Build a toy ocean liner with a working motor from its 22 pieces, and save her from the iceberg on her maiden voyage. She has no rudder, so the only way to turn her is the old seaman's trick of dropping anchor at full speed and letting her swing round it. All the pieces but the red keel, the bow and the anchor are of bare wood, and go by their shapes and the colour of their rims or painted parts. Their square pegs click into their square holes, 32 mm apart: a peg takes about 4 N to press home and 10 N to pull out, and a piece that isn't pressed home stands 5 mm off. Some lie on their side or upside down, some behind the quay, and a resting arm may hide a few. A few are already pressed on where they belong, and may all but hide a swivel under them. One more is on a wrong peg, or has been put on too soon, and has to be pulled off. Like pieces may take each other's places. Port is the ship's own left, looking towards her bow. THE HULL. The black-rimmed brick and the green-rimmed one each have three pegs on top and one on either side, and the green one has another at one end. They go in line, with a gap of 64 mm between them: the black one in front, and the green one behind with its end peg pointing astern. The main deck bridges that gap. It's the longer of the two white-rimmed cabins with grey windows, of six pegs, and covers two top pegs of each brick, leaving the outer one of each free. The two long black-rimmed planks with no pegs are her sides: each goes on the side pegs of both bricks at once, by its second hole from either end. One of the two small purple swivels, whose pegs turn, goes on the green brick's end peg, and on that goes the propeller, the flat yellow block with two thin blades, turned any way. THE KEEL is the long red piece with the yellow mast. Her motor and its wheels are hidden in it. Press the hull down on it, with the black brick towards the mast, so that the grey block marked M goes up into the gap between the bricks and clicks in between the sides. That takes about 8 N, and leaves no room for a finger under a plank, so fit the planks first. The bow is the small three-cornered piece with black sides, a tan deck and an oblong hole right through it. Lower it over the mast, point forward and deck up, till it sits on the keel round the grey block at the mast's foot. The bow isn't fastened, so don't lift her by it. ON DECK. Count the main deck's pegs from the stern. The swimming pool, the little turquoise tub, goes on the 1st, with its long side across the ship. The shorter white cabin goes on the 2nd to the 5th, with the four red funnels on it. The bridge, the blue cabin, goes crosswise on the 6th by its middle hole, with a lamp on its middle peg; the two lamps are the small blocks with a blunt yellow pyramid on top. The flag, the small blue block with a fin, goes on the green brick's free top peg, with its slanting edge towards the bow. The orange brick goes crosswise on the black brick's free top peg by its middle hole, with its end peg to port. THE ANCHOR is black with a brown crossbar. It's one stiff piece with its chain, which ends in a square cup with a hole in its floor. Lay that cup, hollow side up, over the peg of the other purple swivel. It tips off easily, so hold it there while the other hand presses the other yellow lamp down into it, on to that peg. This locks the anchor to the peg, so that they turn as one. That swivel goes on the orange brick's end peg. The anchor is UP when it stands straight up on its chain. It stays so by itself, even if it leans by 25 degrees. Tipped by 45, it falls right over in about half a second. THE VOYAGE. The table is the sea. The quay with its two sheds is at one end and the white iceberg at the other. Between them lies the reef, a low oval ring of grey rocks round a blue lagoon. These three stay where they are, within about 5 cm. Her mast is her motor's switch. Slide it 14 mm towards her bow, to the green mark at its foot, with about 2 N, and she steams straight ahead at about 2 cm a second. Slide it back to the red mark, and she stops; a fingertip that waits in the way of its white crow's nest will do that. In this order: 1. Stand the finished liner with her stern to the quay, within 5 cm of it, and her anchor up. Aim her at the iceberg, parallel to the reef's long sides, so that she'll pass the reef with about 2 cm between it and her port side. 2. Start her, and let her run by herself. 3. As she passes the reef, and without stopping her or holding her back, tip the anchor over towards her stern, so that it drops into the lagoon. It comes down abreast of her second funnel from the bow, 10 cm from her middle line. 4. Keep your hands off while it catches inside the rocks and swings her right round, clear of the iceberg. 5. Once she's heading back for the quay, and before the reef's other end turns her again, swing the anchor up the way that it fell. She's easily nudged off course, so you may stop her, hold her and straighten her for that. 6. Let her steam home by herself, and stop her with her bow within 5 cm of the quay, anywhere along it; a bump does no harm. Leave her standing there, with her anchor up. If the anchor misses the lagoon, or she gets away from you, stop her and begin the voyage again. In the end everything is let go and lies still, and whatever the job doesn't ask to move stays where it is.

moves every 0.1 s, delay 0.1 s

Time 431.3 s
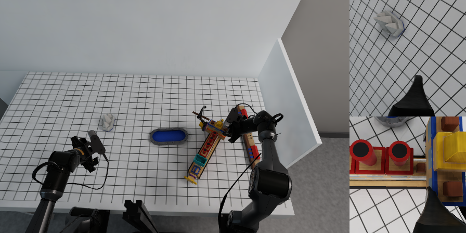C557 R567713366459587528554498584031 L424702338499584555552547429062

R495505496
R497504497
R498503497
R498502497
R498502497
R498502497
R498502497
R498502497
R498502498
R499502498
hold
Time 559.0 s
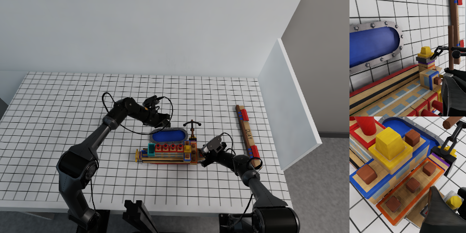C557 R539721349447564556573502568025 L500699366565575513576437482000

R514498504 L462496479508499513500
R514498504501502498525 L461498479508499513500
R515498505502503498525 L461499479509499513500
R516498507502503498514 L461500480508499513500
R520495505502504497500 L461501480508499513500
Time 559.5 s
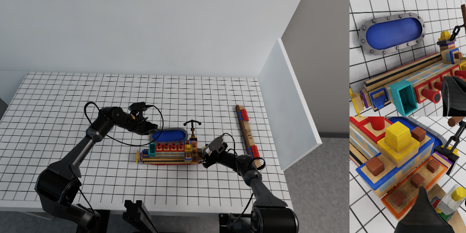C557 R540721347445563554571503570049 L484697357553582522584453474000

R524493503502504497500 L460501481509498512500
R525491501502505497500 L461503480508498512500
R527487501503505497500 L461504481509498512500
R527486500503505497500 L461505482509498513500
R527486500503505497500 L461505483509498513500
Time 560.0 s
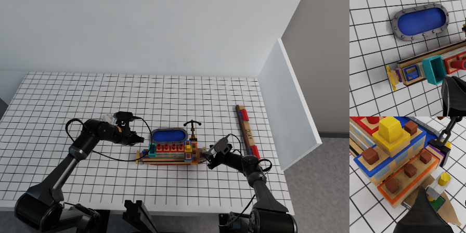C557 R546720345444564553571504570049 L468697347539586532590470470000

R528485500504505497500 L461506484510498512500
R529484500504505497500 L460508484510498512500
R528485501504504497500 L463508487510498511500
R530484500503504497460 L465509490510498512500
R533483498503505496460 L466510491510498512500
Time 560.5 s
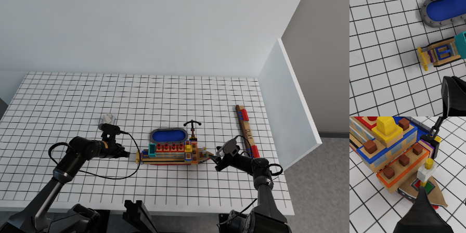C557 R553715341444563553572505570035 L453701338525587541594488468000

R539487501501510495466 L473510495509498509500
R544492504498514493485 L480510500508498507500
R548498508496520492500 L490505505506499503500
R551500510495524492500 L496501507504499501500
R553502512495526492500 L498498507503499501500
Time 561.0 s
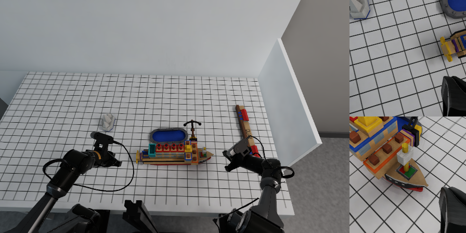C557 R564714340452569555580507560000 L445705335517586547595498468000

R556501514497528491500 L499498507503499501500
R555501515498527490500 L500498506
R553501516499526491500 L500498506
R542499514501520492500 L500498506
R538500514502518493500 L501498506
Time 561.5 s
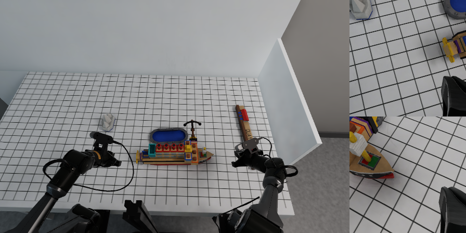C557 R578716342471576559593507537000 L444705335516586548595499469000

R534501515502516493500 L501498506
R531500514502514494500 L500498506
R525501514503511494500 L501498506
R520501514504508494500 L501498506
R517502514504507494500 L500498506
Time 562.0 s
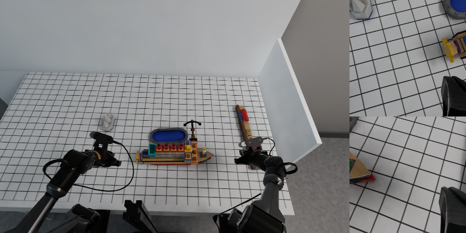C557 R583719344479578560596505527000 L444705335516586548595499469000

R516501513504507495500 L501498506
R515502512503506496500 L501498506
R515502511503506496500 L500498506
R515503512503506496500 L500498506
R515501511504506495500 L501498506
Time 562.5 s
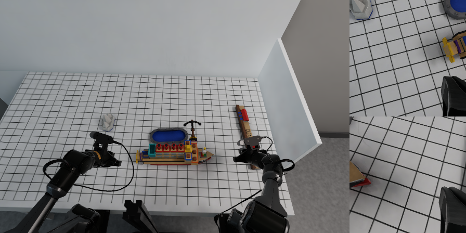C557 R582722347480578560596505526000 L444705335516586548595499469000

R516499509504505495500 L501498506
R516497507504505495500 L500498506
R516496506503505496500 L501498506
R516496506503506496500 L501498506
R516496506503506496500 L500498506
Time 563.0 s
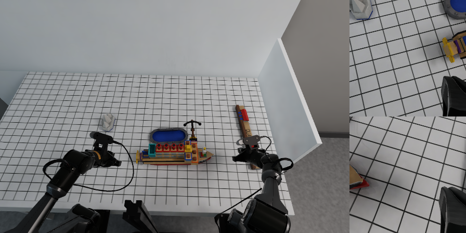C557 R582723348480578560596504527000 L444705335516586548595499469000

R515496506503506496500 L500498506
R516496505503506496500 L501498506
R516496505503506496500 L501498506
R516496505503506496500 L500498506
R516496506503506496500 L500498506
R516496506503506496500 L501498506
R516496505503506496500 L501498506
R516496505503506496500 L500498506
R516496505503505496500 L500498506
R516496506503505496500 L501498506
R515496506503506496500 L501498506
R516495506503506496500 L501498506
R516495506504506496500 L500498506
R516495505504506495500 L500498506
R516495505503505495500 L501498505
R516495506503505495500 L500498504
R516495506503506496500 L500499504
R516495506504506496500 L501499504
R515495506504505495500 L501499504
R513495506503505495500 L501498504
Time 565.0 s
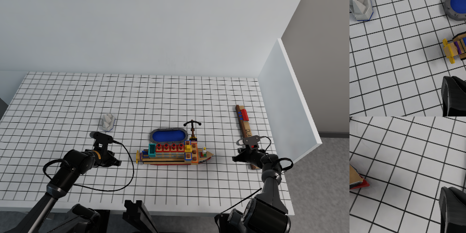C557 R582723348480577560596505527000 L444705336516586548595499469000

R511495505503506495500 L500499504
R511495505503506495500 L500498504
R513494505504506495500 L500499504
R515493505504506495500 L500499504
R520487500504506495500 L500499504
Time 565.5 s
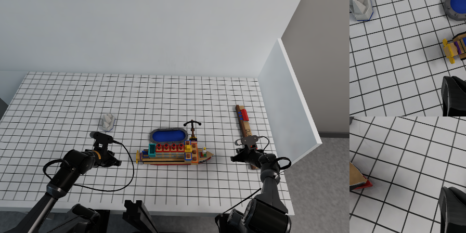C557 R580723347479578559596505527000 L445705336516586548595499469000

R525480496505506495500 L500499504
R525474490504505495500 L500499504
R522469487504504495500 L500499504
R506471488502498493500 L500499503
R493476490501493492500
